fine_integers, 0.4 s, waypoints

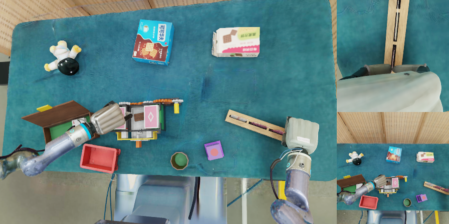R 353 -497 82, 1 22 -98, 97 -26 -5, 0, tips -2 98 101, -19 116 134, -25 92 89, -46 87 89, -60 89 72. L 404 106 114, -10 18 -98, 35 -91 -21, 74, tips 31 85 127, 47 153 135, 43 85 81, 56 87 66, 71 88 55. Camera 342 -253 906, 10 19 -98, 1 -98 -19
35299,-49659,8209,-23546,-18018,-2084,13,-232,9838,10106,-1896,11573,13411,-2497,9152,8912,-4575,8712,8867,-5964,8880,7158,40391,10613,11449,-28923,-5371,969,7388,3137,8515,12665,4659,15317,13470,4333,8523,8128,5578,8715,6608,7141,8762,5538

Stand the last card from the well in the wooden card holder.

35603,-48926,7365,-24008,-18207,-1049,0,-249,9839,10173,-1898,11590,13420,-2496,9153,8909,-4575,8712,8867,-5964,8880,7158,40350,10624,11417,-28931,-5349,976,8028,3079,8634,12537,4674,15225,13478,4333,8523,8128,5578,8715,6608,7141,8762,5538
